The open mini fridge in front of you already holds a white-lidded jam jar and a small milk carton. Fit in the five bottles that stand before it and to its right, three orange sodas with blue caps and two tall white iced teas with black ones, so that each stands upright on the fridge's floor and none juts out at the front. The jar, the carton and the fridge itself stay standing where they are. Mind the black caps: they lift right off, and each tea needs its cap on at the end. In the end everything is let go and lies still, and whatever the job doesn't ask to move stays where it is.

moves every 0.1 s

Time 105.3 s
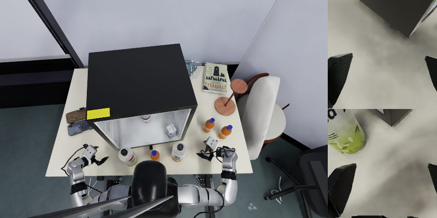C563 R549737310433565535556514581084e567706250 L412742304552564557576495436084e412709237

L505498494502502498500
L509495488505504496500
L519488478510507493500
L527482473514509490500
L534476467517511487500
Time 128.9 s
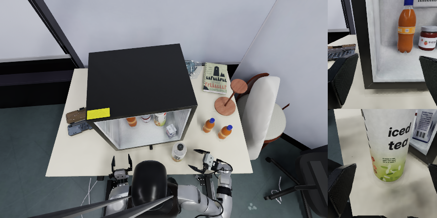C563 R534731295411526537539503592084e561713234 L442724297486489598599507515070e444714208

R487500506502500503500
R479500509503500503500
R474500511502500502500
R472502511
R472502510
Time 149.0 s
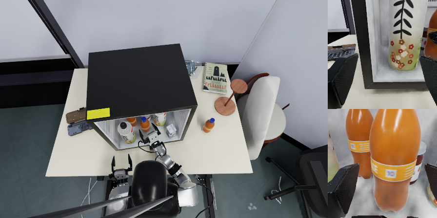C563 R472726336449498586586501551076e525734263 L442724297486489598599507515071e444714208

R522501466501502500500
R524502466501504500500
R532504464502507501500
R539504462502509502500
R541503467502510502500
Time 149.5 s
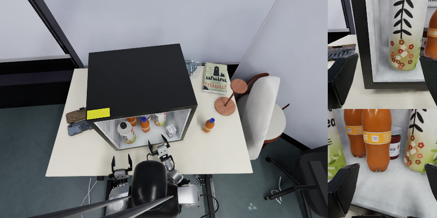C563 R487729321458498591591501542076e535734246 L442724297486489598599507515071e444714208

R539501474503510502500
R545502481502511501508
R553505485502513500508
R562506490501514500500
R567507495501515501500
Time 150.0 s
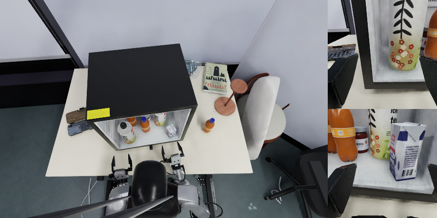C563 R506730314473494596596500527083e543728232 L442724297486489598599507515071e444714208

R571510501500515501500
R573510504500516501500
R575510508499516500500
R575511510498516500500
R575511514498515500500
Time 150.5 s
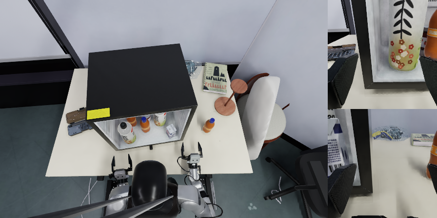C563 R539733317497493600600501503083e549724230 L442724297486489598599507515071e444714208

R575510517499515500500
R567509520499514500500
R559509521498513499500
R544508520498509499500
R534507518497507499500
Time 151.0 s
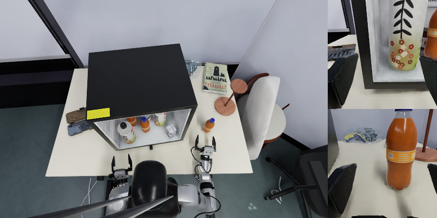C563 R559734327511491599599501489083e551726239 L442724297486489598599507515071e444714208

R523507509497505500500
R516506501497503500500
R511504497498502500500
R509502497
R510501497499503499500
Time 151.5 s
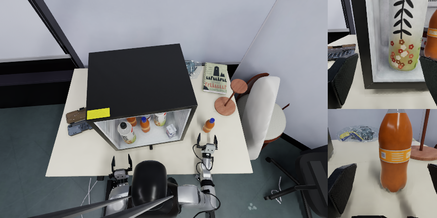C563 R562736330512492599599502488083e551726243 L442724297486489598599507515071e444714208

R510501497499503499500
R507502497
R504502498
R503501499
hold
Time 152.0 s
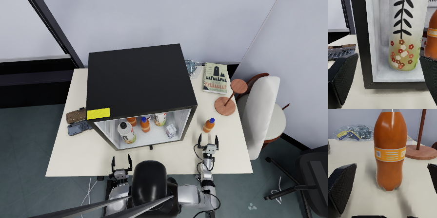C563 R564736329514493599599501486083e551726242 L442724297486489598599507515071e444714208

hold
hold
hold
R501499508
R502498515
R504498525
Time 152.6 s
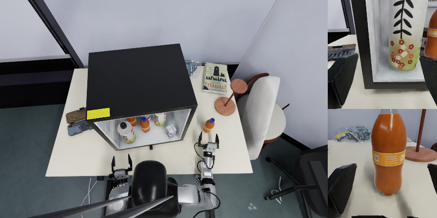C563 R565736332515492599599501485083e551726244 L442724297486489598599507515071e444714208

R505500531
R505502534
R505504533
R503506525
R501506518
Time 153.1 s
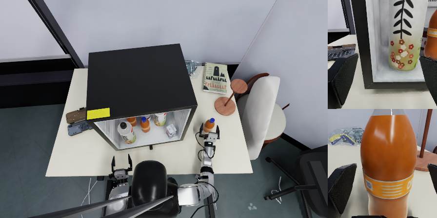C563 R568735346516493598599502484083e550726259 L442724297486489598599507515071e444714208

R499503510500499500460
R497501506500498499460
R496499503501498499460
R497499502500499499460
R497499503500500499460
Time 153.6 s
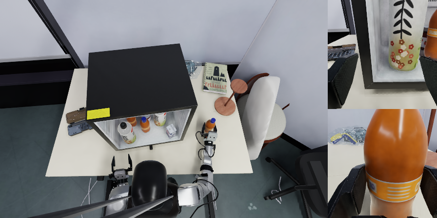C563 R567736347514493599599502486056e549726261 L442724297486489598599507515071e444714208

R497499503500500499460
R497493502
R497486502
R497478501
R498470501
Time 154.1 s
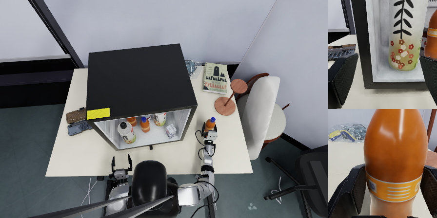C563 R567734348514496599599500486056e551726260 L442724297486489598599507515071e444714208

R498475502504499501490
R499483502504499501490
R501490501503500501490
R500490501503500501490
R500489501503500500490
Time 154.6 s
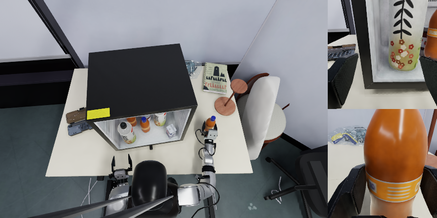C563 R567731348514496599599500486056e552725259 L442724297486489598599507515071e444714208

R501489501504500500490
R501492500503500500490
R501494500
R500497500
R500498501
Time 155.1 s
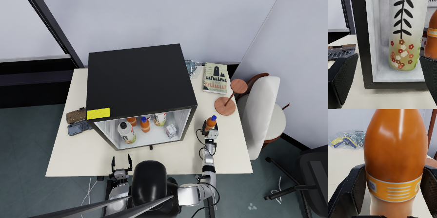C563 R567729348514493599599501486056e552724259 L442724297486489598599507515071e444714208

hold
hold
hold
hold
R492499491500499500490
R485500482500497500490
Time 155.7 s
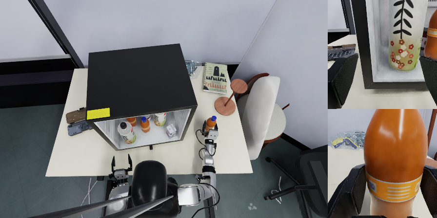C563 R566729346513493599599501487056e553724256 L442724297486489598599507515071e444714208

R471498468500493500490
R462497460500492500490
R453493455501490501490
R450490454501490501490
R446489455502489500490
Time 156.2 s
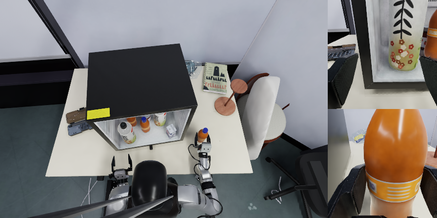C563 R550728327502494600600501498056e553723238 L442724297486489598599507515071e444714208

R444489456502489500490
R441488463502489500490
R438488468501490500490
R434489480500489500490
R432493487499489499490
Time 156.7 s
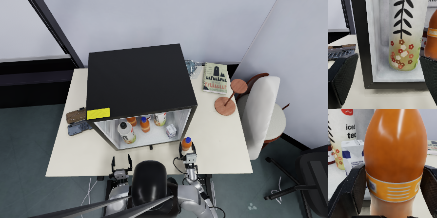C563 R525722315486491599599501514056e549723229 L442724297486489598599507515071e444714208

R431494497499489499490
R431495501498489499490
R438498506497490499490
R446500509497492499490
R452503516497494500490
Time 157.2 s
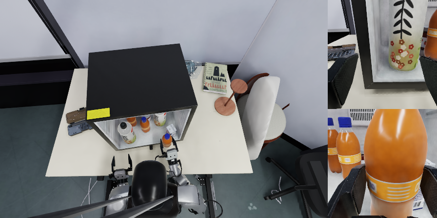C563 R499717319472489596596500528056e539732242 L442724297486489598599507515071e444714208

R454506523496494499490
R458510528496495499490
R462513530496496499490
R472519522496497499490
R481521515497497500490
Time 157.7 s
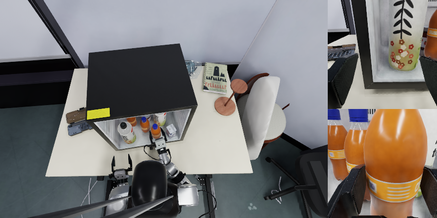C563 R485721332468492594595498532056e528735256 L442724297486489598599507515071e444714208

R488519504499498501490
R491514499500498502490
R491506495500498503490
R491503494
R491502494
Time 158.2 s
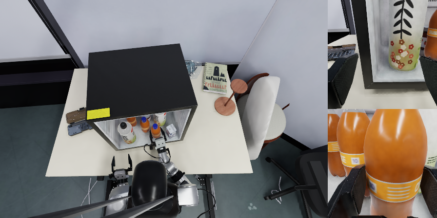C563 R485725334469492595595499531056e528735256 L442724297486489598599507515071e444714208

R491502495
R491502495
R491503495
R492502495
R495502497
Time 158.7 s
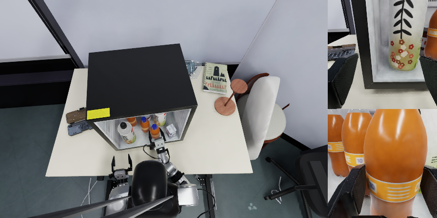C563 R484725333468492594595500532056e527735256 L442724297486489598599507515071e444714208

R497502498
R499502499
R499502499
hold
R499501500499500499520
R500502500500500499520
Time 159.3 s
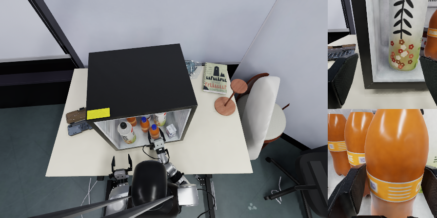C563 R483725333467492594594500533065e527736256 L442724297486489598599507515071e444714208

R500501500500500500516
R502499501
R502500501
R502500501
hold
R504500492
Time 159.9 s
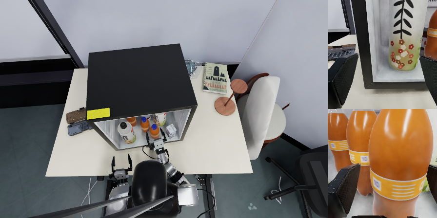C563 R483725332467492594594500533074e527736256 L442724297486489598599507515071e444714208

R507500483
R510497472
R510495467
R516494466502497500500
R520493467503496500500
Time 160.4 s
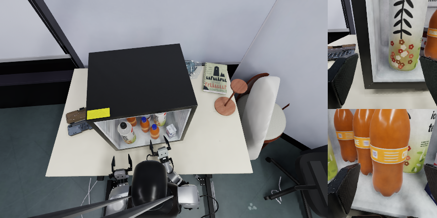C563 R488727321467494594594500533074e533735245 L442724297486489598599507515071e444714208

R519492472503496501500
R516491477502497502500
R509492488
R504495495
R501498499
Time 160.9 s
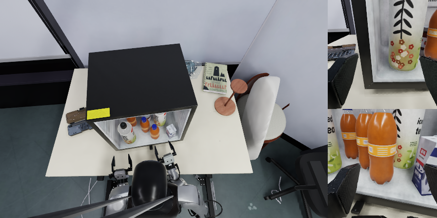C563 R495725313463492593593498537074e541731236 L442724297486489598599507515071e444714208

hold
hold
hold
hold
hold
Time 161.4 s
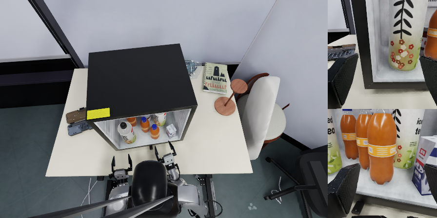C563 R495725313464492593593499537074e541731236 L442724297486489598599507515071e444714208

hold
hold
hold
hold
hold
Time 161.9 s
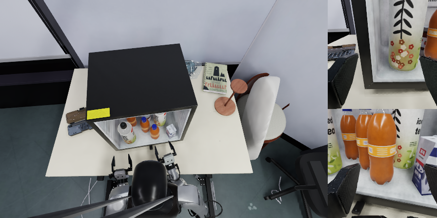C563 R495725313464492593593500536074e541731236 L442724297486489598599507515071e444714208

hold
hold
hold
hold
hold
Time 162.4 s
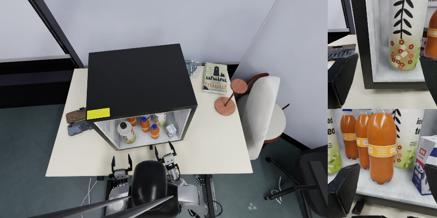C563 R495725313464492593593500536074e541731236 L442724297486489598599507515071e444714208

hold
hold
hold
hold
hold
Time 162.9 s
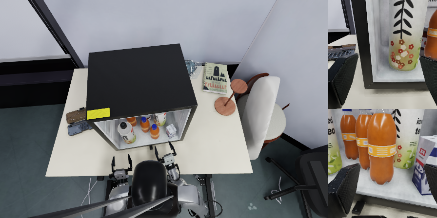C563 R495725313464492593593500536074e541731236 L442724297486489598599507515071e444714208

done
